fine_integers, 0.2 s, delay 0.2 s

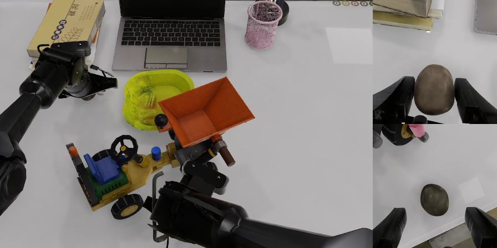R 236 -51 56, 23 -11 -97, -47 -88 -1, 68. L 581 193 25, 47 3 -88, 5 -100 -1, 44. Camera 6 -37 726, 56 -1 -83, -1 -100 0
23618,-5098,5594,29771,-7430,3882,6809,58060,19252,2524,-30273,-728,-7548,4402

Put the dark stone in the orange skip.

23614,-5103,5588,29773,-7446,3886,6845,58213,19072,4540,-30284,-637,-7936,0
